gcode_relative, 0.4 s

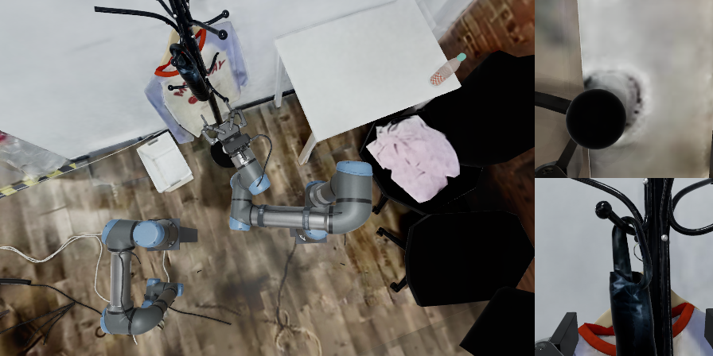R 390 22 1253, 84 48 26, 49 -87 0, 88. L -408 557 13, -1 0 -100, 51 86 0, 87. Camera -42 -119 2160, 20 -3 -98, -5 -100 2

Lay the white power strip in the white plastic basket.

T2 G91 G1 X-0.2 Y0.2 Z2.5 A0.0 B0.0 C0.0 S47.2
